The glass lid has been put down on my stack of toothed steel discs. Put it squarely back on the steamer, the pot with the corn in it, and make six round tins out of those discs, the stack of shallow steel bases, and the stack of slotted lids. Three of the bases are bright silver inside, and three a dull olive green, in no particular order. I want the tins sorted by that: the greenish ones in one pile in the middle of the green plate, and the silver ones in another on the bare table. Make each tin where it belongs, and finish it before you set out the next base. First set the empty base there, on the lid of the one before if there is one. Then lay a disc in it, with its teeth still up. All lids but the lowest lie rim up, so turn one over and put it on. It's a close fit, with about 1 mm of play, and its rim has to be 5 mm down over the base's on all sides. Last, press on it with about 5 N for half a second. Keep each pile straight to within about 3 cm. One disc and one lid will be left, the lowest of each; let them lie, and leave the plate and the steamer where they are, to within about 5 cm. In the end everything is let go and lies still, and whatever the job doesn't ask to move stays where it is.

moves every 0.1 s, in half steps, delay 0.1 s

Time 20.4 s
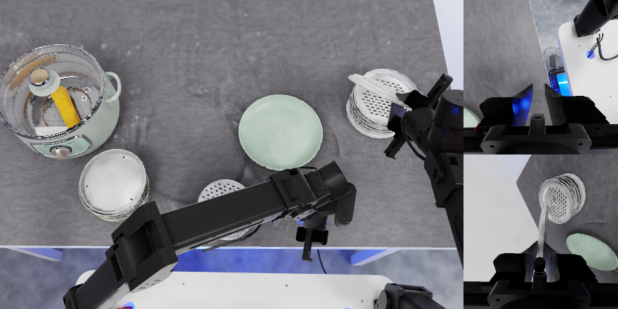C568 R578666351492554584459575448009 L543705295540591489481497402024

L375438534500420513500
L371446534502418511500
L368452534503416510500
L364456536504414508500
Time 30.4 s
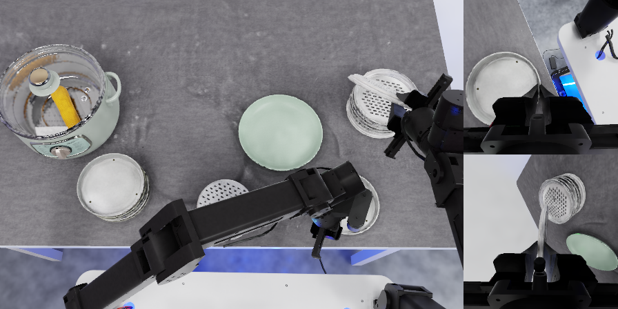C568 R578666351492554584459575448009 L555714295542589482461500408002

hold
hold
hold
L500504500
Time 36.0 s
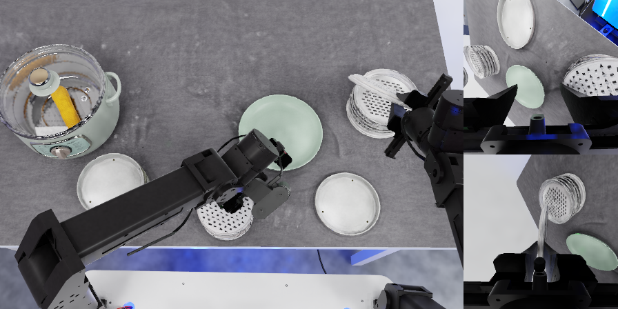C568 R578666351492554584459575448009 L515694321539587529429549449087

hold
L489502494
L481500489
L477498483
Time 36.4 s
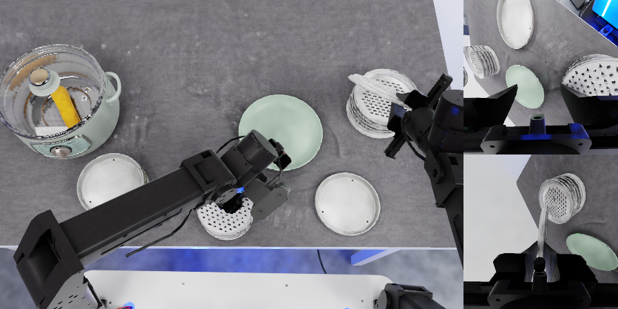C568 R578666351492554584459575448009 L514694320539587529429549449087

L476500485
L476502485
L476500485
L476500485
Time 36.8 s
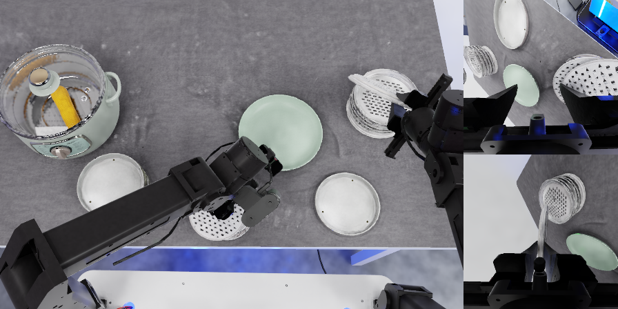C568 R578666351492554584459575448009 L510694317539587529429549449087

L476500485
L482480487501498498500
L489460492504498495500
L455454469517498477500
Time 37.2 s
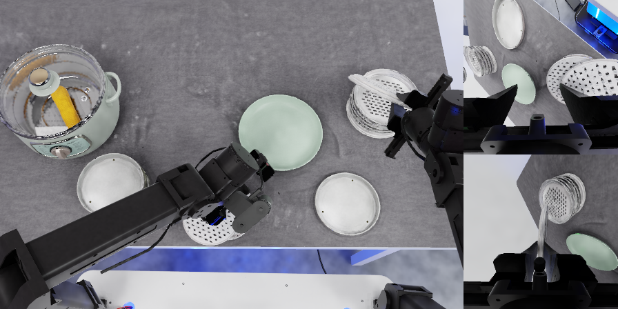C568 R578666351492554584459575448009 L506692315540587530430550449087

L417458444527500463500
L387468421537500450500
L380476414542500444500
L406496433531498458500
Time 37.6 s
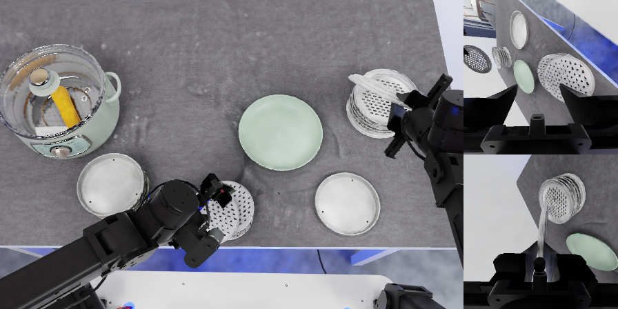C568 R578666351492554584459575448009 L489686302559568544445573460087

L439508458519498474500
L472524484508498489500
L491534498504498495500
L514530515
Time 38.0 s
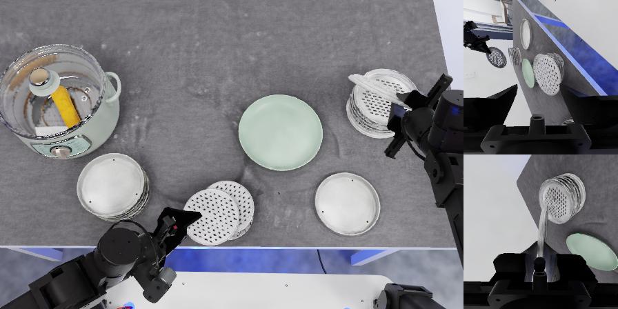C568 R578666351492554584459575448009 L478689294568554550456584469087

L531520525
L531508525
L526500522504498495500
L516498515
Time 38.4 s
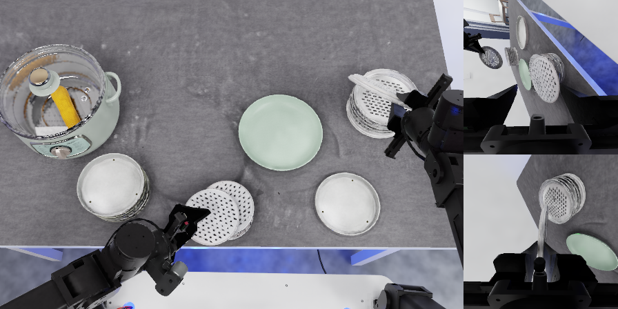C568 R578666351492554584459575448009 L482695297568554550456584469087

L510498510
L505494506
L502494504
L500494503
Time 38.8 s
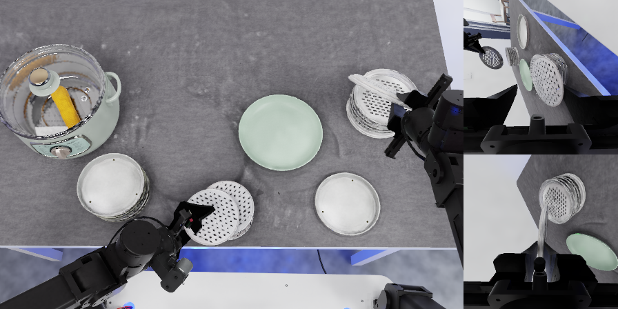C568 R578666351492554584459575448009 L484695298568553550457585469087

L500494503
L500496503
L500496503
hold
hold
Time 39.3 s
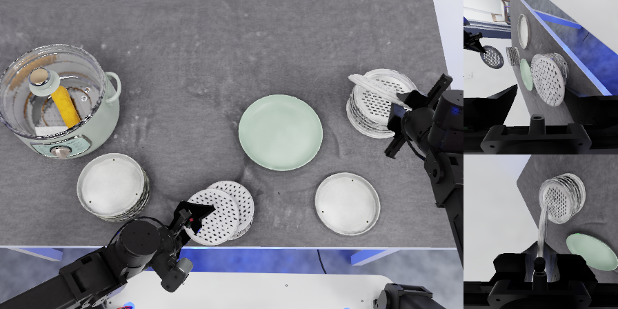C568 R578666351492554584459575448009 L484695299568553551457585469087

hold
L500494500500500500460
L500490500500500500460
L498484499500500500460
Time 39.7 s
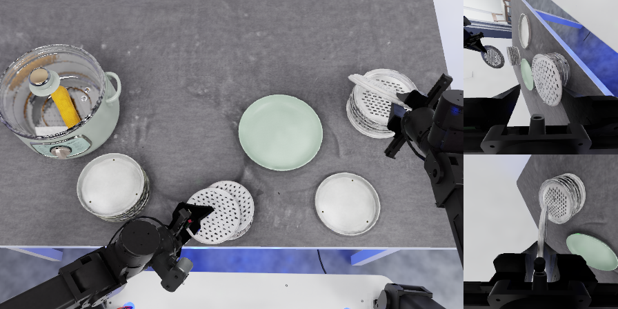C568 R578666351492554584459575448009 L484693299568552551458585470065

L498482499499500502460
L498476499499500502460
L498474499499500502473
L497472498498500503489
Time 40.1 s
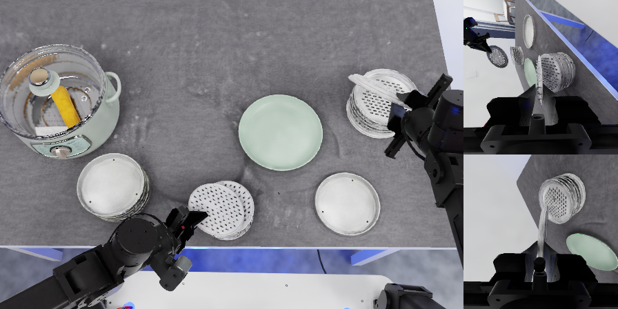C568 R578666351492554584459575448009 L484688299569551552459586470011

L495476496496500505491
L497466498499500502491
L497464498499500502491
L544478505499504502491
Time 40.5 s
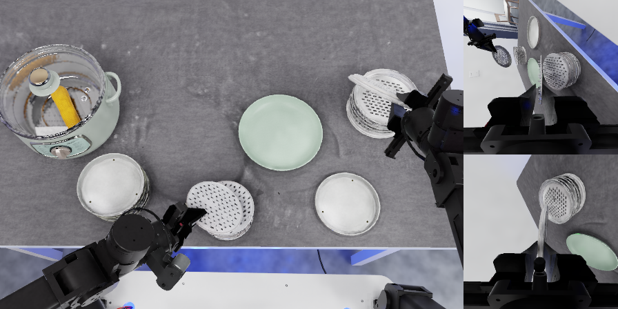C568 R578666351492554584459575448009 L484681299569551551458586470011

L589492511499508502491
L627504517500512500491
L641500522502512497491
L646506521502512497491
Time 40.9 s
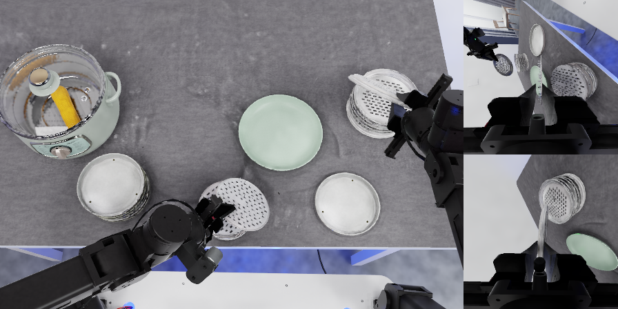C568 R578666351492554584459575448009 L502681301570554546454584471011

L646512521502512497491
L645518520502512497491
L645522520500514497491
L643532519501514498491
